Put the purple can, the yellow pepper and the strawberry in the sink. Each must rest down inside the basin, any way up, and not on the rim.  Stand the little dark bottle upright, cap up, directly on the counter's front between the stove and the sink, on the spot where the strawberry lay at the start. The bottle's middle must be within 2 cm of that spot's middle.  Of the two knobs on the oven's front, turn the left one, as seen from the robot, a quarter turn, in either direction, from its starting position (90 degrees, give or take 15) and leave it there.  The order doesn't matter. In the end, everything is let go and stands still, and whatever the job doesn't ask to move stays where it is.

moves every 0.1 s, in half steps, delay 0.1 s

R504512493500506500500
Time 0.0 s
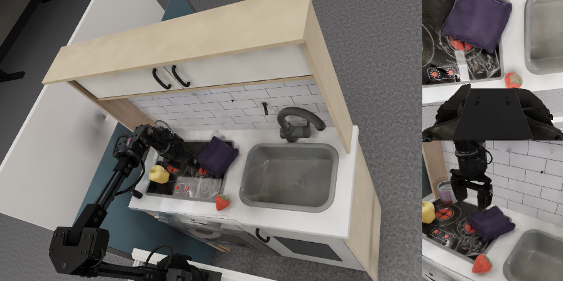C548 R402658345505600497407506536050

R508520484501514502500
R520548464503530505500
R532570450505544505500
R536572441503548505500
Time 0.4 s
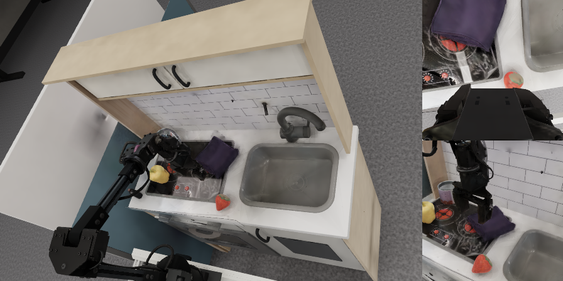C548 R404666341504600497411505545050

R533566447503546505500
R522546462503534505500
R515530475501522502500
R507514489501512502500
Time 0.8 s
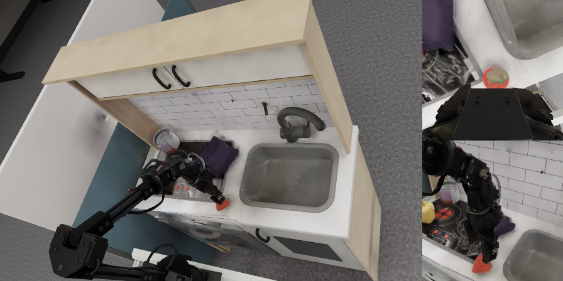C548 R410678332502600498425502566050

R501504496501508502500
hold
hold
R501520498
R499540498
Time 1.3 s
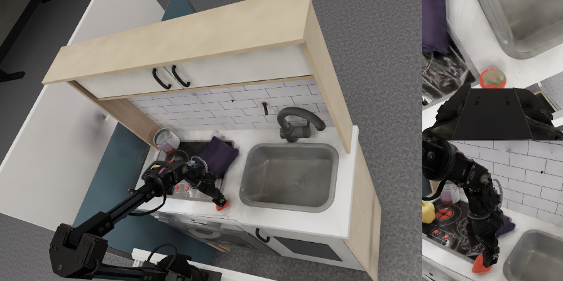C548 R411679331502600500427501568050

R497546495
R499542496
R501532498
R499524496
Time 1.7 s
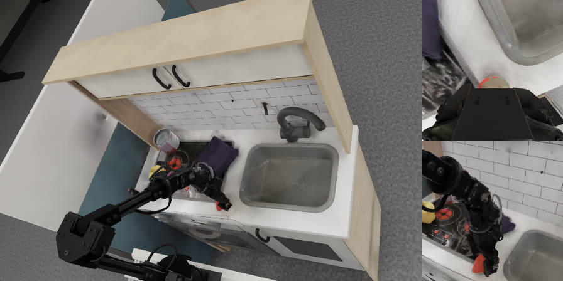C548 R411687332502600501427501569050

R499514496498502501460
R499506498499502502460
R500502500499502502463
R500502500499504502464
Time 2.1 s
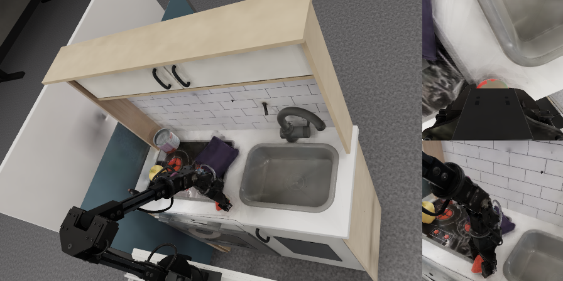C548 R411689331501600500428501569037

R501502498500502500464
hold
R500468500
R501434498
R502448501
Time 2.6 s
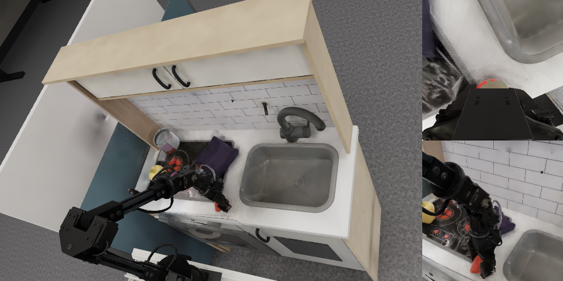C548 R410687330499600497428501569037

R504474509505502497490
R501492502
R501494502
R501494502
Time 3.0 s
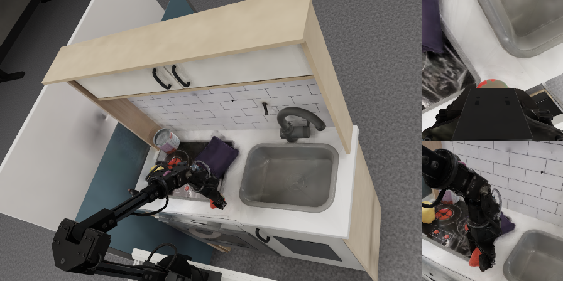C548 R410683330500600499428500570037

R502494501
R502496501
hold
hold
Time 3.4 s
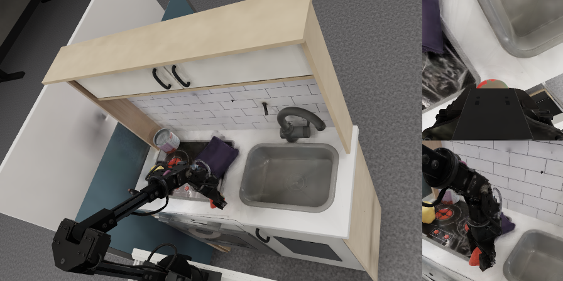C548 R410682330500600499429501570037

R513496505502498501490
R524494510502494501490
R554500514500490500490
R578508516500490500490
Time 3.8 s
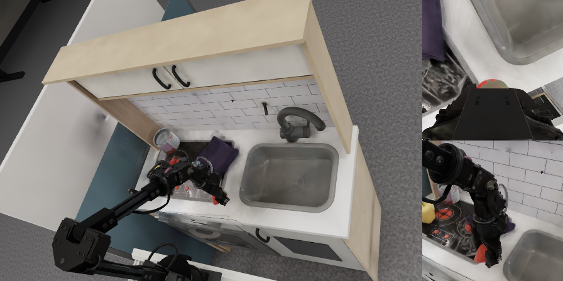C548 R414680333501600501427500568037

R600522512498490501490
R611530510498488501490
R615536510498490501490
R612538507497488503490
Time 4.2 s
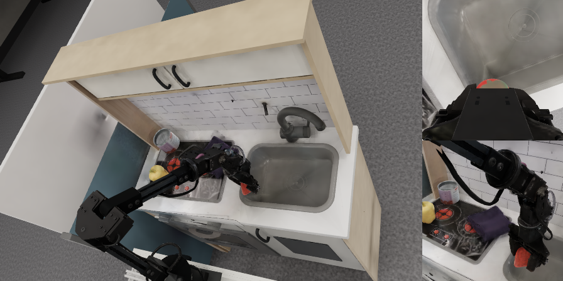C548 R435684336502600501421501561037

R607548503497486503490
R601556500499488502490
R574562493499490502490
R553564489499492502490
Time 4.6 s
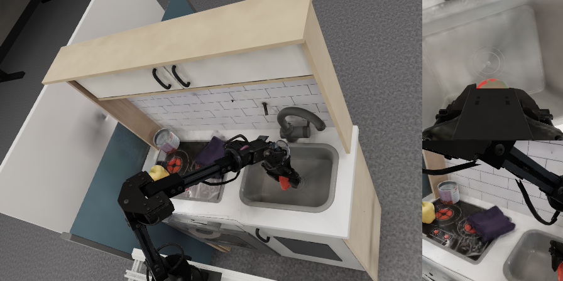C548 R456692338501600501415501553037

R525556492
R508550500
R501534502
R499526502
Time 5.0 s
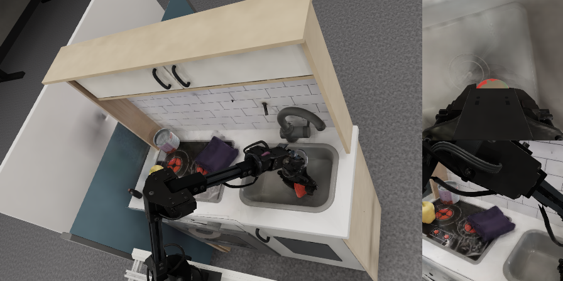C548 R461702336499600499414500551037

R501514502500498500514
R501508502500498500514
R499504502502498501511
hold
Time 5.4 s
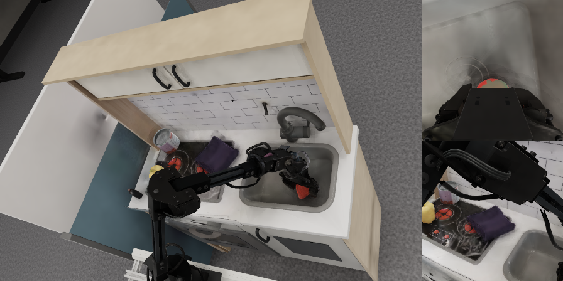C548 R461704336500600499414500551048

hold
hold
hold
hold
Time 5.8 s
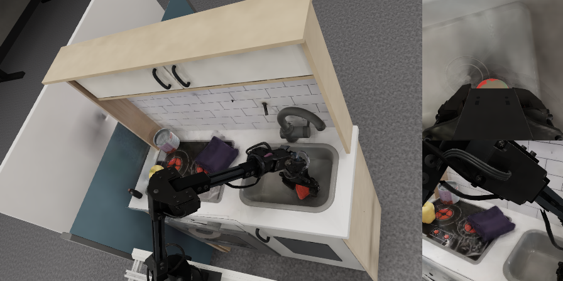C548 R461704336500600499413500550049

hold
hold
hold
R500490500
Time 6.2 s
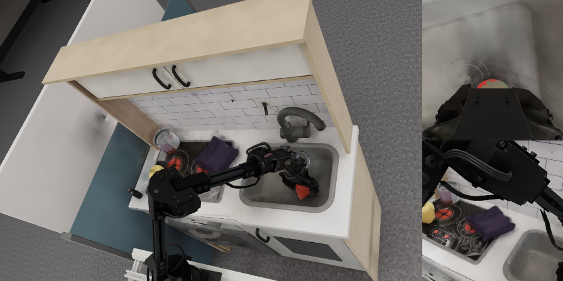C548 R461704336500600499413500550049

R500478500
R498460499
R494452500
R479436503
R461434506
R429438512498498499479
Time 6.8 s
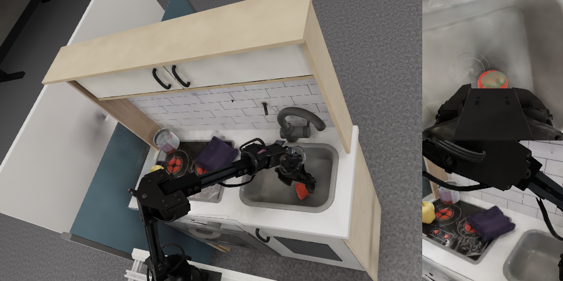C548 R460695336500600500414500550049

R404444520498498499479
R387454530500496500488
R384462532
R385466528
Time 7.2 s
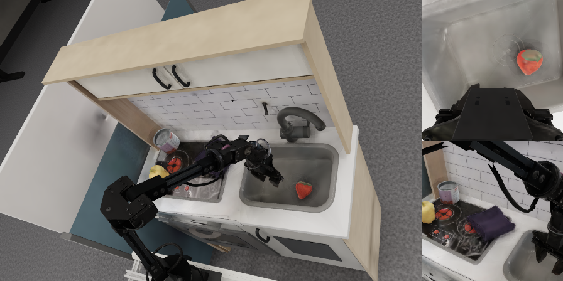C548 R442686340500600500414500552029

R385466528
R385468530
R383470527
R382470525
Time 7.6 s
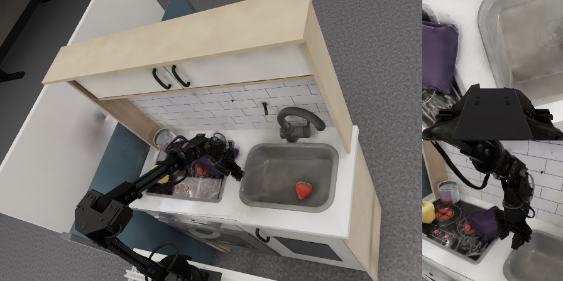C548 R420680346500600501415500553029

R384470523
R384470523
R385470522
R386468524
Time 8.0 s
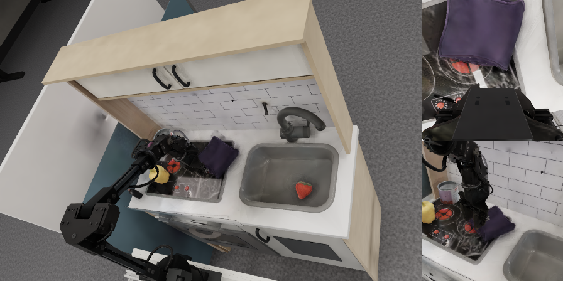C548 R397676351499600499415500553029

R388466526
R388470526
R386474524
R402492520
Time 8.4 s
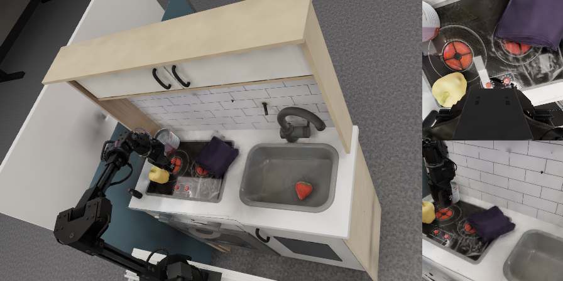C548 R375669357499600502415498552029

R417504516
R446510509
R468512502
R484506500
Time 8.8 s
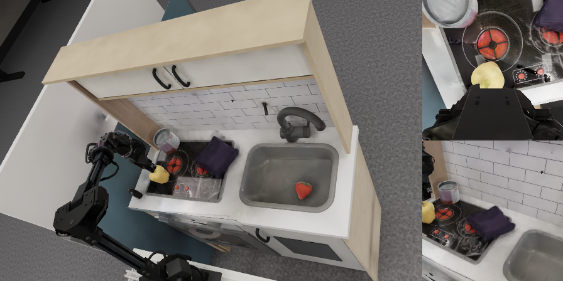C548 R361670360499600501414499551029

R492502500
R494498498
R494496498
R494498498
R494498498
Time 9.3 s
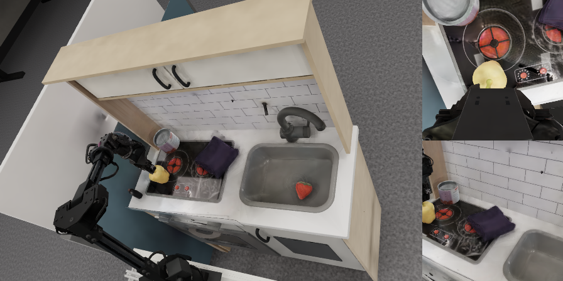C548 R360671360500600500414500551029

R496498499
hold
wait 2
R502518501
R504536501
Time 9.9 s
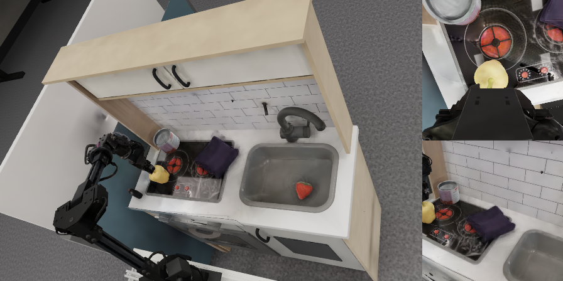C548 R360671360500600500414500551029

R504538499
R505532495
R503516497498502499471
R503506497498502499471
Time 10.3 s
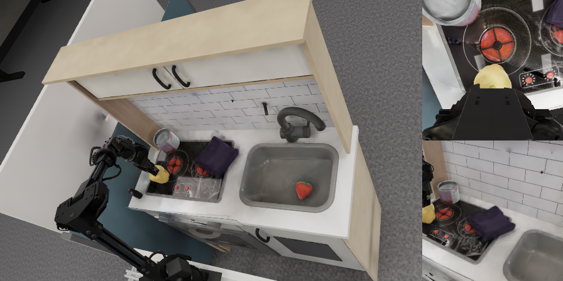C548 R359676360500600501414500551022

R503504497500500500485
R504504499
R504504499
R503504497
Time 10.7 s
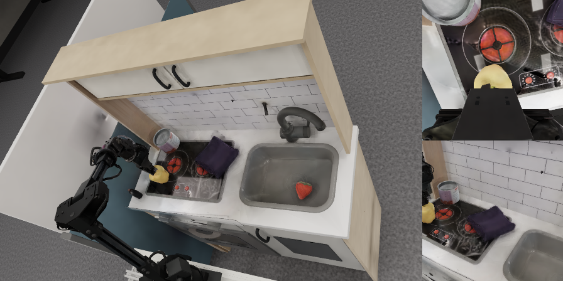C548 R360676360500600500414500551004

R502504499
R502474499
R502444499
R500456500
R498474506
R499488502
R501490502
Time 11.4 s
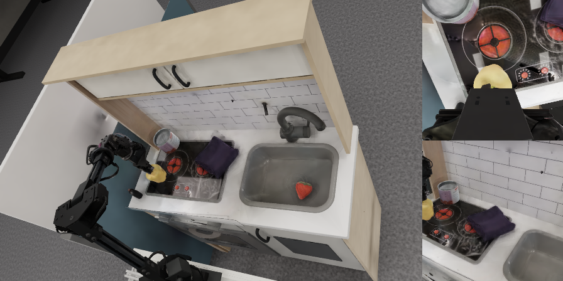C548 R360672359501600499414501551004

R501490502
R499492502
R499494502
hold
hold
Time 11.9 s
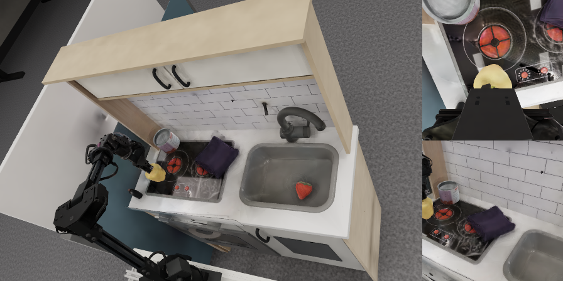C548 R360671360501600499414501551004

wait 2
R511494499
R521488497
R549480494500496500497
R574476493498492499497
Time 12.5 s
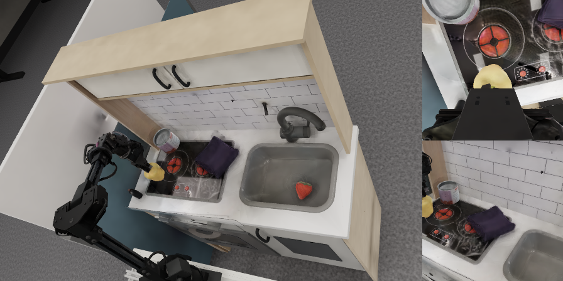C548 R361669359500600500413500549004

R601480491500496500497
R613492486500496500497
R618500485498496499497
R619504486498496501497
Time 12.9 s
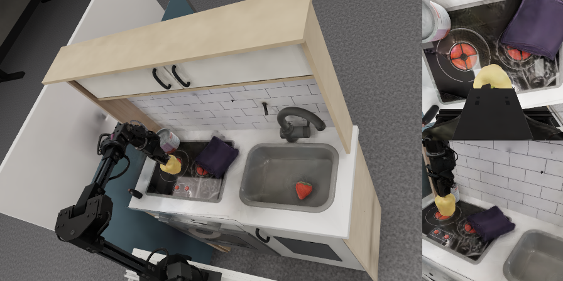C548 R381665359500600501410500543004

R618506483498496501497
R618506483498498501497
R616506485498496499497
R616508485498496499497
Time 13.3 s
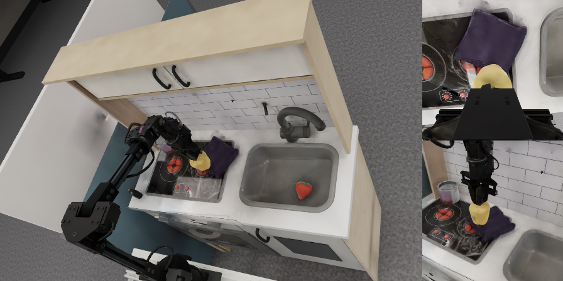C548 R404665356500600500407500538004

R615508489499496502497
R617514487498496501497
R603536492498496501497
R590558497498494501497
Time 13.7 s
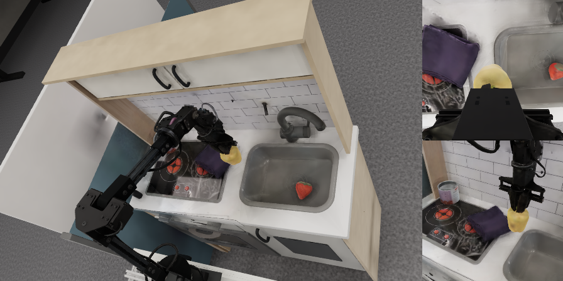C548 R427665354501600501405501532004

R569584504497494503497
R556600508498494501497
R535592507
R524580504499496502497
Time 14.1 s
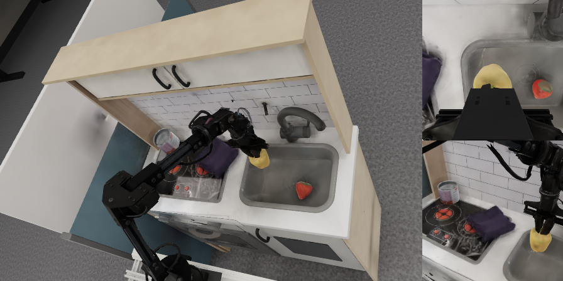C548 R440680355500600499404500528004

R514558502
R508548500
R504536499
R501528496
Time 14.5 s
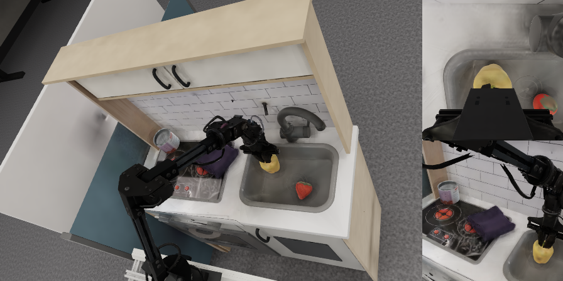C548 R442690356500600499404500526004

R501518498500500500525
R502512499500500500525
R501512496499500502517
R501510498
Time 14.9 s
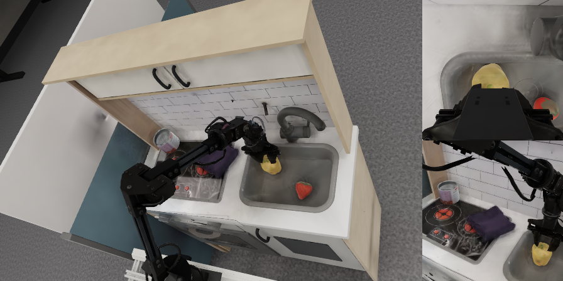C548 R443691356501600500404501526026

R501510498
R501512496
R501508498
R501504498
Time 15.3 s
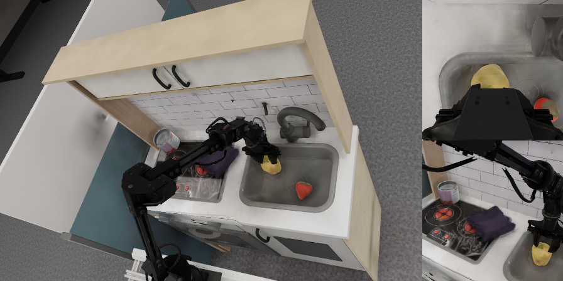C548 R443692356501600500403501526027

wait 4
R500488500
R500474500
R491454502
R482440504
R455438515505500497500
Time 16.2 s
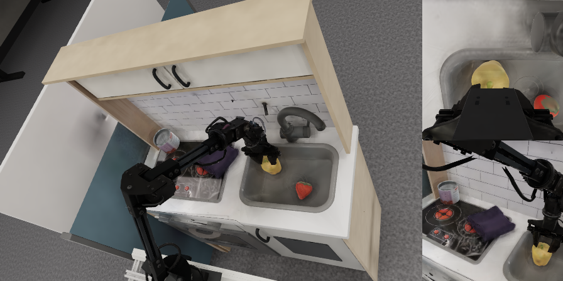C548 R442689355499600498403500526027

R426446524507500498500
R396460535507496498500
R380468541507496498500
R376474540504496499500
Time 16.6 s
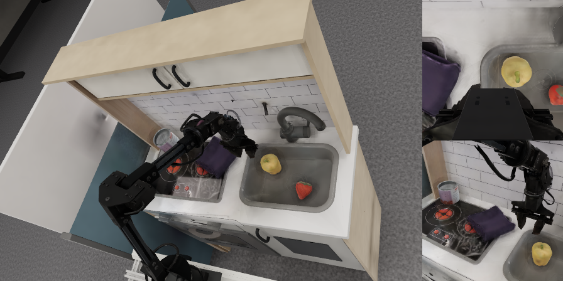C548 R429681359501600501404501528027

R379474543507496498500
R380474541509496498500
R378474538507494498500
R380474539507496498500
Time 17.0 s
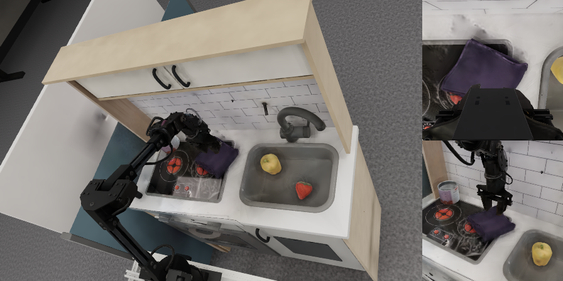C548 R405677367502600504404500529027

R380476539507496498500
R383478546507494498500
R383482550507494498500
R408500552
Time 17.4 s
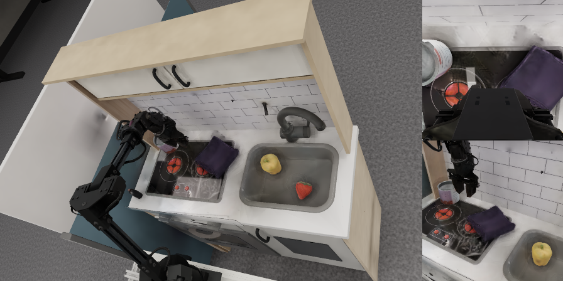C548 R383672376503599512404499528027

R432510555502496499500
R460512543
R476508527
R487500511
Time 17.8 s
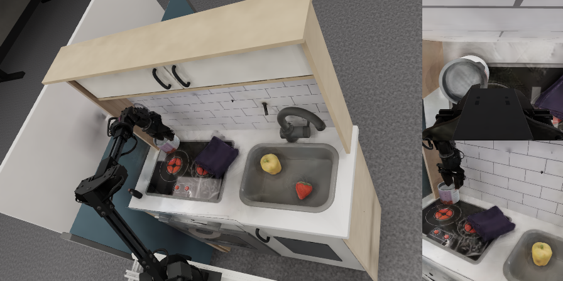C548 R371674386503599514404499527027

R491498502
R492496498
R492496498
R492496498
R492496498
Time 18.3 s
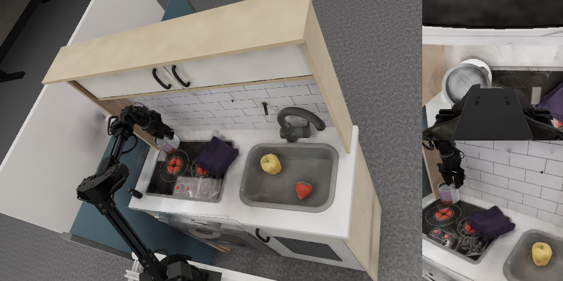C548 R371674387503599514404499527027

R494496500
R496498499
hold
hold
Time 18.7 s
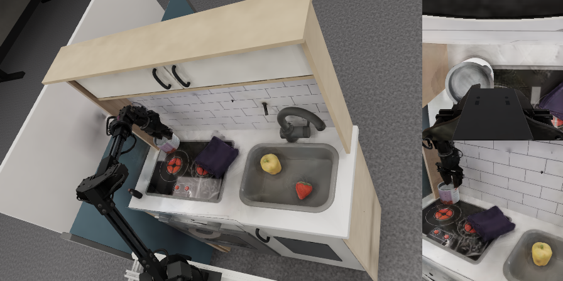C548 R370674387503599514404500526027

hold
R501516502
R501532504501500498500
R501534502
R503524505
R501514502502500501473
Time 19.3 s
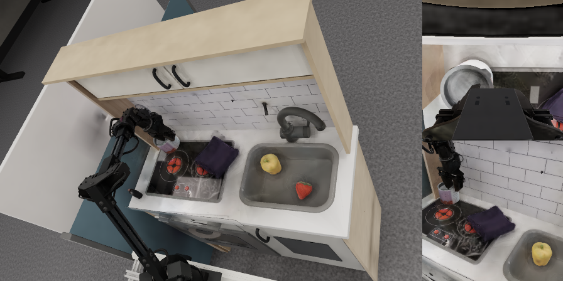C548 R370678387504599513404501527027

R500506500502500501473
R502504501500500500486
R502504501500500500493
R502504501502502501493
